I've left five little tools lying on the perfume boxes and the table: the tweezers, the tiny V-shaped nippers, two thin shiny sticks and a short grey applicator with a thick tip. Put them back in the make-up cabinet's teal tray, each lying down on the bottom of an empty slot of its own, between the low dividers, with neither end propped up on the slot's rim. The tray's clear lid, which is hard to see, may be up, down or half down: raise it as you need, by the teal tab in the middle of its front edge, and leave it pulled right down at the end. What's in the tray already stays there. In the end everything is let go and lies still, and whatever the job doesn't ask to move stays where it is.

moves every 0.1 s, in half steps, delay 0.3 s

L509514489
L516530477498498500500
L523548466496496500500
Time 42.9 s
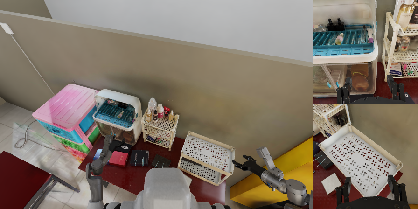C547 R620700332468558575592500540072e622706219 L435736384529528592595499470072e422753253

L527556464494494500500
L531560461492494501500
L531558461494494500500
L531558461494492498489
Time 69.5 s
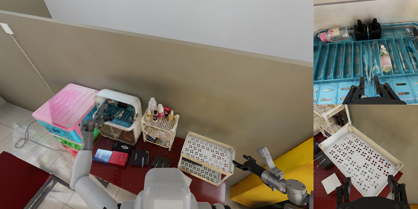C547 R620700332468558575592500540072e622706219 L411736435527557578594501466019e400713306

hold
L502510502502498498500
L502522506
L502530506500496500500
L503530508
L502526506
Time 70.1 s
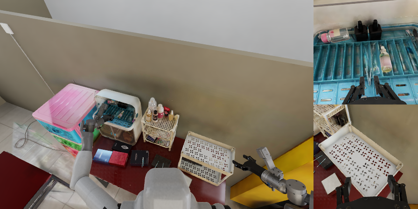C547 R620700332468558575592500540072e622706219 L411736436527555579594500467019e400713306

L500520506
L498514502498498500494
L498508500498500500494
L498504500500500500490
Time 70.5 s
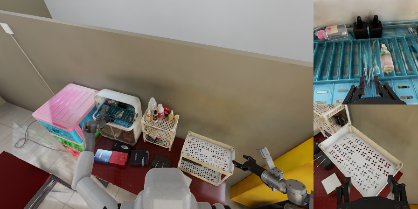C547 R620700332468558575592500540072e622706219 L412741437527555579595500468019e401715306

L498504500500500500491
L500502500500498500493
L500502500500500500495
L500502500500500502495
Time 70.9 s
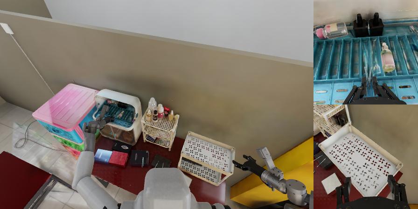C547 R620700332468558575592500540072e622706219 L411742437527555579595500468010e402716306

L498502500498500502495
L498490502498500500504
L500480502
L503480516
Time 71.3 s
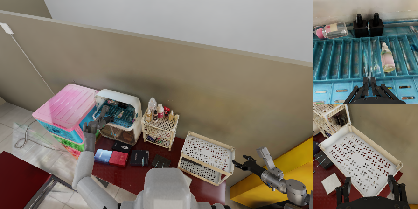C547 R620700332468558575592500540072e622706219 L412742437526555579595500468007e402716306

L506488526
L506494520
L501496516
L501500518
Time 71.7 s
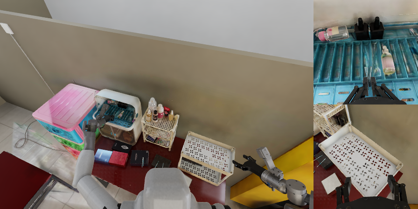C547 R620700332468558575592500540072e622706219 L412740439526556579595500468007e403714308

L505500518500502500500
L503498516
L501502514
L503504514
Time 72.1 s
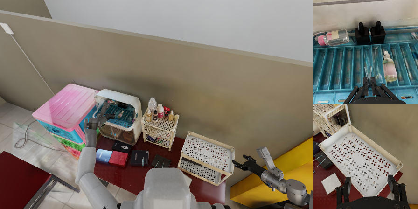C547 R620700332468558575592500540072e622706219 L413739442527556579595500468007e405713312

L505506514
L503502510
hold
hold
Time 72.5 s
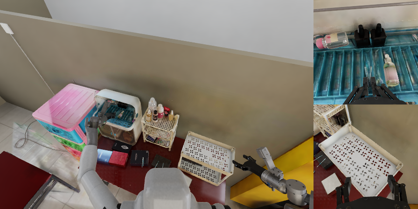C547 R620700332468558575592500540072e622706219 L413740445527556578595500467007e407712315

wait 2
L500502500
L500504500
L500504500500500500514
L500504500500500500507
L500504498
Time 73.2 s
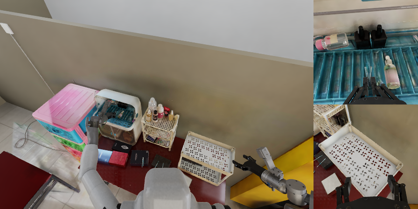C547 R620700332468558575592500540072e622706219 L413740446527556579595500467007e408711316

L498506498
L498504498
hold
hold
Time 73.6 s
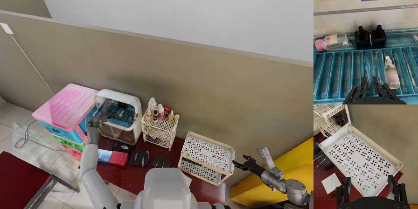C547 R620700332468558575592500540072e622706219 L414740446527555579594500467014e408712315

L498494480
L495484462
L500478446502502502500
L507478437
L515484433500504500500
L521486434
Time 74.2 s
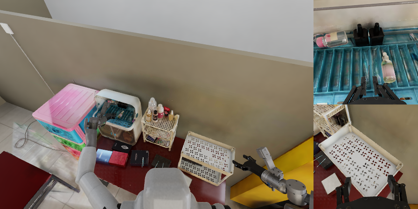C547 R620700332468558575592500540072e622706219 L413738441528555579594500467014e404713311

L525492434500504500500
L529496434502506500500
L529502434
L531506435500504502500
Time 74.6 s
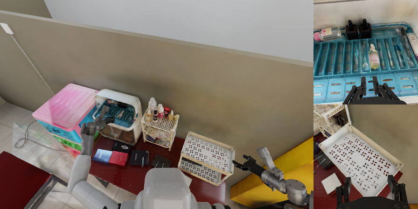C547 R620700332468558575592500540072e622706219 L417734428530555578594499465014e397715299

L535512437
L535514437500504500500
L537520439500506500500
L536524441
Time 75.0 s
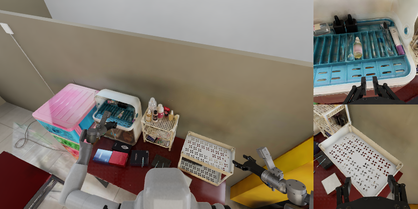C547 R620700332468558575592500540072e622706219 L423734415532554578593499463014e392716287

L540528441500504502500
L542530443500506500500
L540534443500504500506
L540536445500504500506e503512456
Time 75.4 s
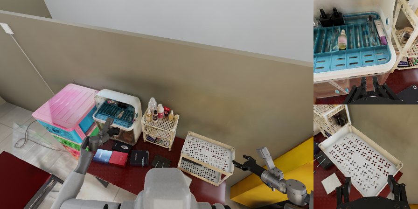C547 R620700332468558575592500540072e622706219 L430737403534553578592499460014e389714276

L542538447498504500507e507524459
L542538449500504498500
L542538451500504498505
L542540449500504498500
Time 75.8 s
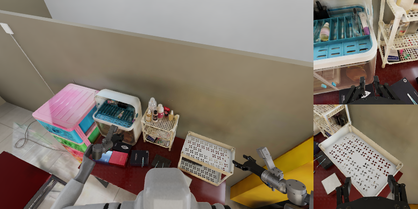C547 R620700332468558575592500540072e622706219 L439742393537552577590500457019e388714267

L542540451500504500505
L540542451500504498500
L542540453500504498506
L540542453
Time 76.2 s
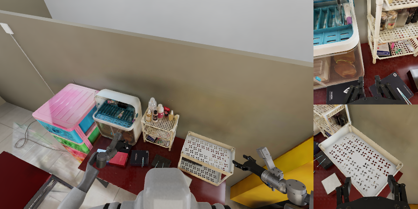C547 R620700332468558575592500540072e622706219 L447750383539551576589499455025e390719259

L542542453498504498506
L542544451
L542544453500504498505
L544544450
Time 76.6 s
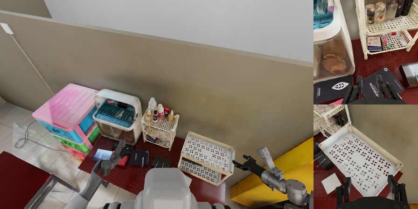C547 R620700332468558575592500540072e622706219 L455757374541551576588499453031e392721252

L542544449498504498505
L544542448
L542542451498504500505e514510475
L544540448
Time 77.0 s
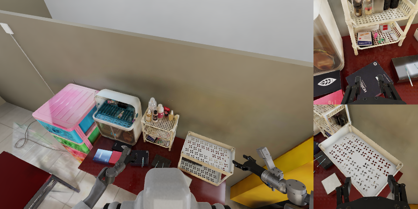C547 R620700332468558575592500540072e622706219 L463766365543550575587499451036e394723247

L542538451
L544538448498502498500
L544536446498504498500
L544536446
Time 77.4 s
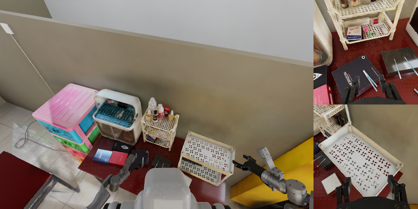C547 R620700332468558575592500540072e622706219 L470774356544550574586500449041e397724242

L544534446496502500500
L544534446
L544530446496502500500
L544532446
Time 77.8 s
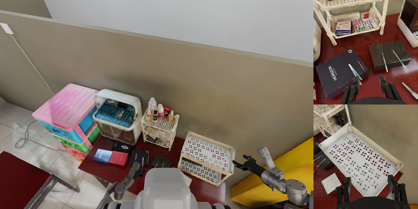C547 R620700332468558575592500540072e622706219 L479781346546550573585500447041e399725238

L544532446496502500500
L542534447
L542534447494500502500
L542536447494500502500
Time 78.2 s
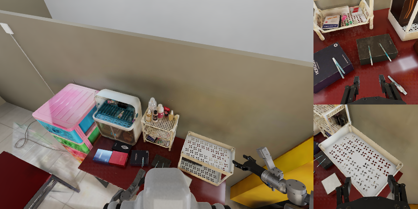C547 R620700332468558575592500540072e622706219 L487786336546552572584500446041e402727235

L540534453496500502500
L533532461496500502500
L526526472
L519522482496500502500
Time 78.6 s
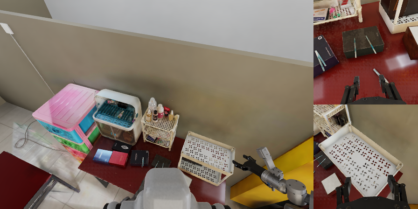C547 R620700332468558575592500540072e622706219 L496793326546554571584501445041e407731231

L515520487
L513518491
L508514493
L504510498
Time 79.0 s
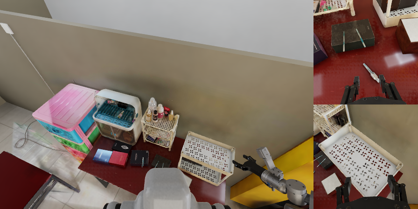C547 R620700332468558575592500540072e622706219 L501798321545556569584500445041e411733229

L504512500
L506514500
L504514500
L504514502
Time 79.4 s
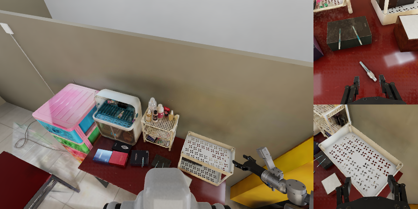C547 R620700332468558575592500540072e622706219 L502801319545557569584500445041e412735229

L502508502
hold
hold
hold
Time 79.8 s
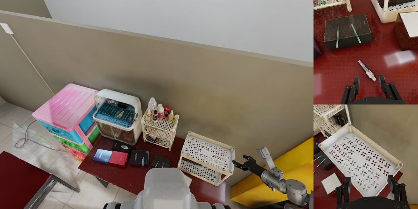C547 R620700332468558575592500540072e622706219 L503803319545557569584500445041e414736229

hold
L511520515
L520540529
L521546532
L520544530498498502500
L514538521
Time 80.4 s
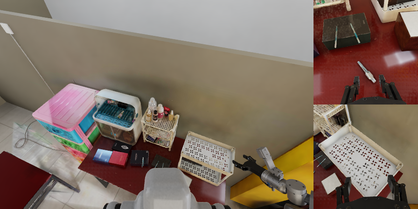C547 R620700332468558575592500540072e622706219 L505806321545557569584500445041e416738230

L509530515
L502518506500500500494
L502506502500500500494
L500500500500500500488
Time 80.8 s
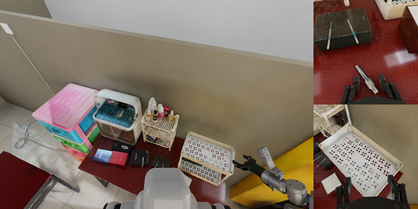C547 R620700332468558575592500540072e622706219 L508814326544558569584500446041e422745233

L500500500500500500488
L500500500500500500488
L500500500500500500488
L500500500500500500488
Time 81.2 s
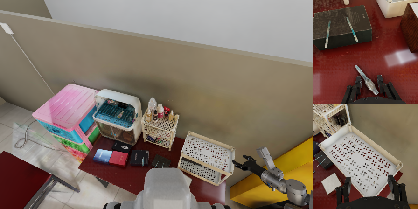C547 R620700332468558575592500540072e622706219 L509816327544558569584500446031e423746233

L500500500500500500488
L500500500500500500491
L500500500500500500492
L500500500500500500495
